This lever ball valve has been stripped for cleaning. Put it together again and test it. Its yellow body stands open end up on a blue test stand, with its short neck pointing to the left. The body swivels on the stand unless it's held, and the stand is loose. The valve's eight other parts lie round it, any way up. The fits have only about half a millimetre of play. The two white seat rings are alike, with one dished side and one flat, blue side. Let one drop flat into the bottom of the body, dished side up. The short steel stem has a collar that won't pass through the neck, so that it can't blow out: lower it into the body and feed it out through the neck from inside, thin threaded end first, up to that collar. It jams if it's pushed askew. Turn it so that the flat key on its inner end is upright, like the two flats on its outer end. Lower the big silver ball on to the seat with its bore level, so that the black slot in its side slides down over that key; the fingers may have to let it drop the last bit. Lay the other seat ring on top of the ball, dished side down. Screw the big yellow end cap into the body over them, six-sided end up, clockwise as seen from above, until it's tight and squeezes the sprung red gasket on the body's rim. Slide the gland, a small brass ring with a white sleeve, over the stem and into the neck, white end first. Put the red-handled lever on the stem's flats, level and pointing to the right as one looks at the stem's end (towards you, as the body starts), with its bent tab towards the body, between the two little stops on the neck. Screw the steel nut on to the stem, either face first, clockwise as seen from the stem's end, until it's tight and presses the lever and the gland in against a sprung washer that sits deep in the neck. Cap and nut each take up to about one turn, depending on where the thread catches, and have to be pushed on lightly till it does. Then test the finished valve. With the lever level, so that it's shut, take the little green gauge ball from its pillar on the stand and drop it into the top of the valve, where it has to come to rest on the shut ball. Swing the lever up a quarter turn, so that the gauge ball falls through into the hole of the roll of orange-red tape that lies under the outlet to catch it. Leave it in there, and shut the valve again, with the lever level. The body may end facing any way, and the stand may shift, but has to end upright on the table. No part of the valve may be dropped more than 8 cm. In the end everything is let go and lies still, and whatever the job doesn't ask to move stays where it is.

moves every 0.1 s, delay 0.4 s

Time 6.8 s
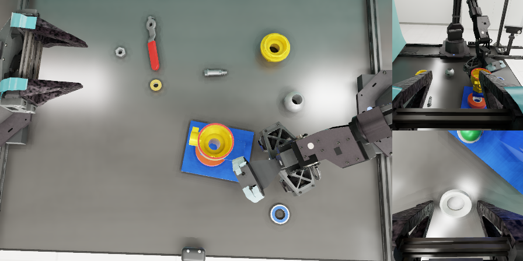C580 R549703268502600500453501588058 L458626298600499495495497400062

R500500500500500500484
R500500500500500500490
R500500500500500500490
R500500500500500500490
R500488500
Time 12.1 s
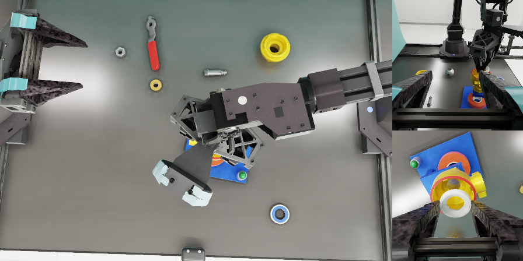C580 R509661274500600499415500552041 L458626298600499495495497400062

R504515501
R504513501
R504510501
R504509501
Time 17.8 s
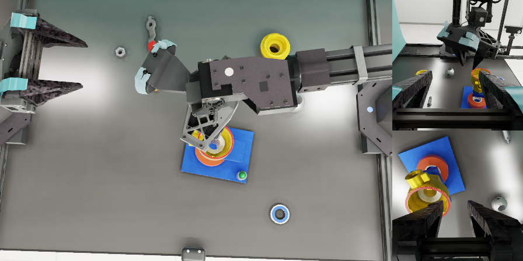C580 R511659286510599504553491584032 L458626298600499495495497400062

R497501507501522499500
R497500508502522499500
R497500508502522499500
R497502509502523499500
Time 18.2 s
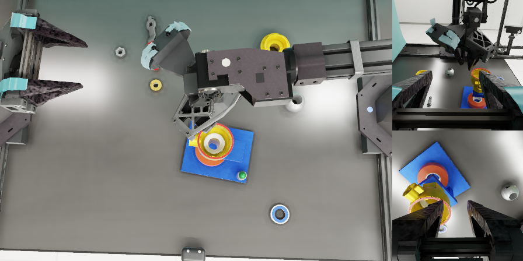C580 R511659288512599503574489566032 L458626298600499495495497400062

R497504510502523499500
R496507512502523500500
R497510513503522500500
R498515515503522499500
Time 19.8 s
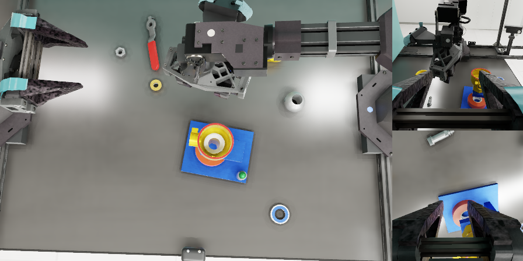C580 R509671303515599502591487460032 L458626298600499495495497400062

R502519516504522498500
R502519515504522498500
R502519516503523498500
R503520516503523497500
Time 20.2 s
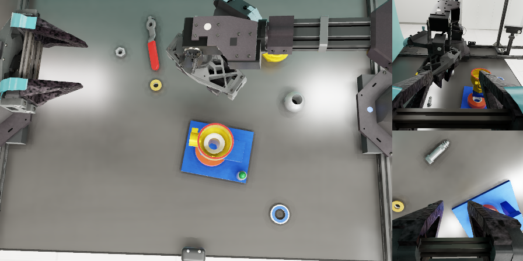C580 R509676308516599502575489435032 L458626298600499495495497400062

R503520516503523497500
R503519515503522497500
R503519514503522497500
R503518515503521498500
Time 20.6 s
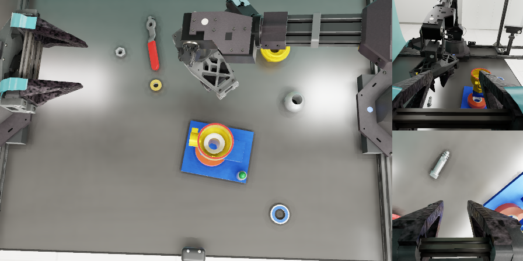C580 R509681313517599502554492416032 L458626298600499495495497400062

R503516513503518498500
R503514511502514498500
R503511507501509497500
R503509506501508497500
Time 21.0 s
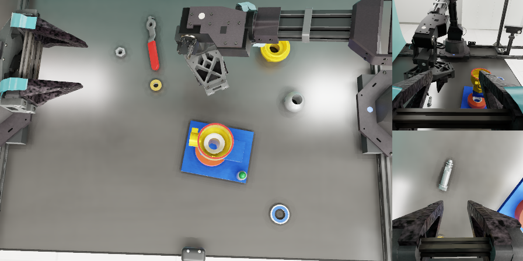C580 R509686317518598501529496404032 L458626298600499495495497400062

R503510506501509497500
R503509507501510498500
R502508508501510499500
R501508508501509499500
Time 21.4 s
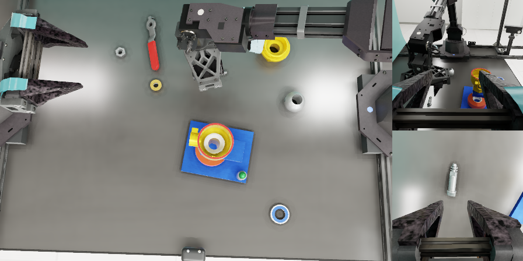C580 R509689320519598501516498401032 L458626298600499495495497400062

R502507505500505498500
R503505502500502498500
R502503502
R502503502
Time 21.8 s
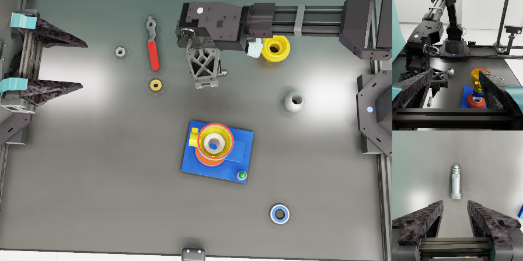C580 R509691322519598500504500400032 L458626298600499495495497400062

R502503501
R501502501
R502502501
hold
hold
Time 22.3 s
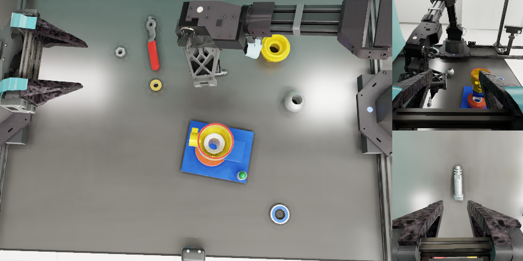C580 R509692322519598500503500400032 L458626298600499495495497400062

hold
hold
R497507498500499500500
R496513496500498500500
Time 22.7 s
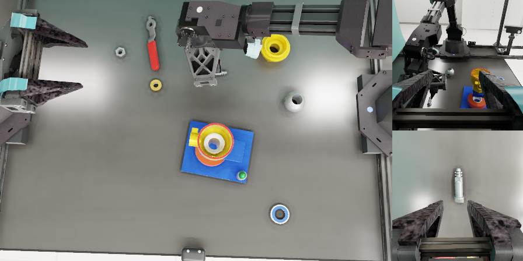C580 R510692322520598500502499400032 L458626298600499495495497400062

R495512496
R495510496
R496510495500497501500
R496510495500497501500
R497508495
R499508494
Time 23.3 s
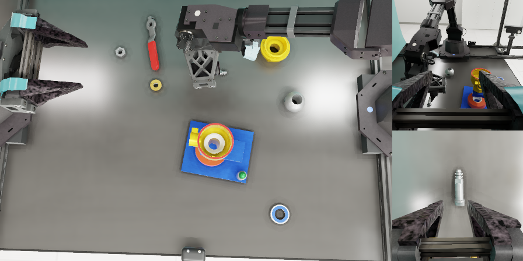C580 R509697323521598500502499400032 L458626298600499495495497400062

R499508494
R500509494
R501510494
R502508494
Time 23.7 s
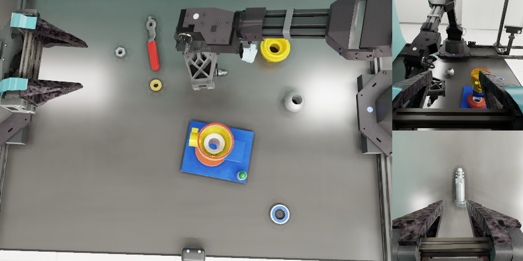C580 R508699323521598500503499400032 L458626298600499495495497400062

R501505494
R501503494
R501502494
R501502494
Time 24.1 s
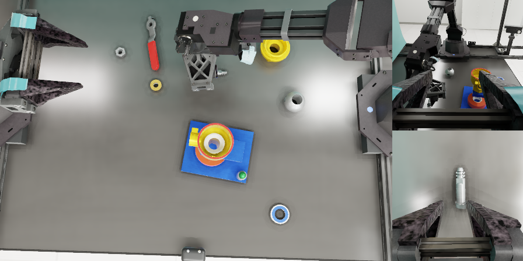C580 R508701323520598500503499400032 L458626298600499495495497400062

R501502494
R501502496
R501502498
hold
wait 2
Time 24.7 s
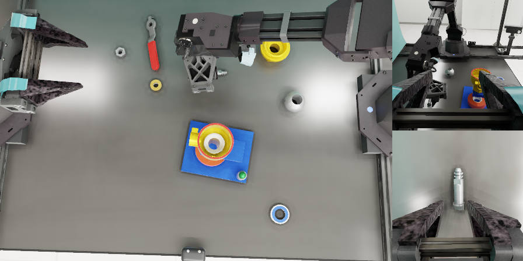C580 R508702322520598500504499400032 L458626298600499495495497400062

hold
R500499499
R501499498
R501499498
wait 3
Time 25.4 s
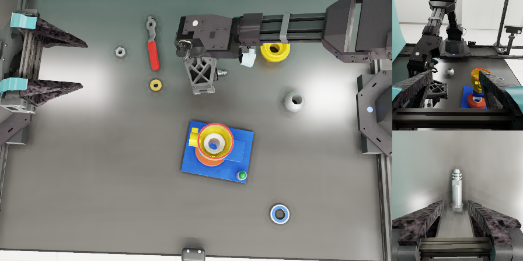C580 R509702321521598500505499400032 L458626298600499495495497400062

R499498500
R499497500
R499497500
R499497500
R499497500
R499497500
R499497500
R499497500
R499497500
R498497500
R499498500
R499498500
R499498500
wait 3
R499500500500500500475
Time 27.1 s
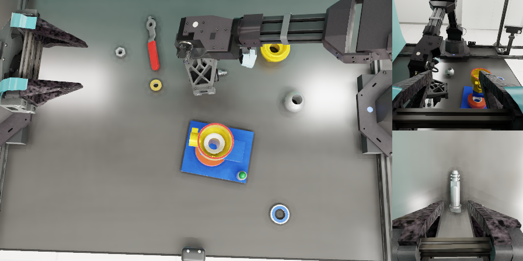C580 R509702321521598500505499400032 L458626298600499495495497400062

R499500500500500500475
R500501500500500500486
R500501500500500500493
R499500501500500500493
R499500500500500500493
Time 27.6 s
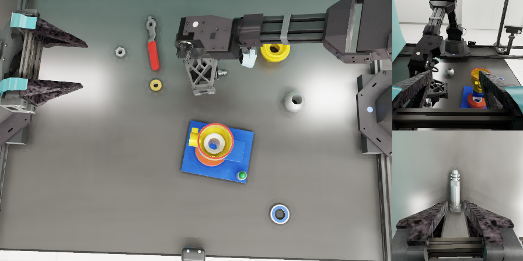C580 R509702321521598500505499400015 L458626298600499495495497400062

R500492500 L507512495500501500460
R500483500 L515524489501502500460
R499477500 L518531485501503501471
R499478497499495501490 L519532485500502500491
R500483493498489501490 L519534486501502500500
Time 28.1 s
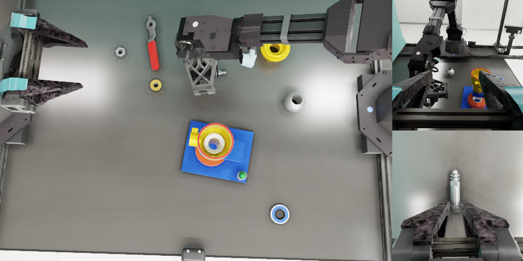C580 R509702321521598500505499400015 L459627298600499495495497400049

R501486492497486501490 L518532486
R502487490497485500490 L518532486501502500500
R503488490497484500490 L518532485501503500500
R504489491497485500490 L517531485501503500500
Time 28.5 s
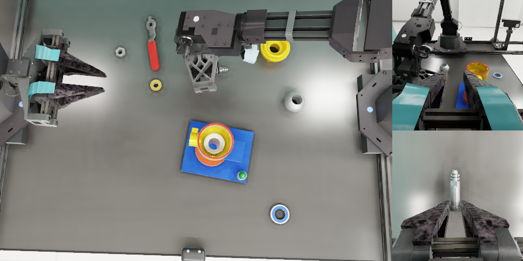C580 R509695320521598500510498401015 L466638293600500492492497400021

R505490491497485499490 L519528484501503499500
R506490490497485499490 L521527483501503498500
R505490490497485499490 L520526484501503498500
R505490490497485499490 L520525484500503498500
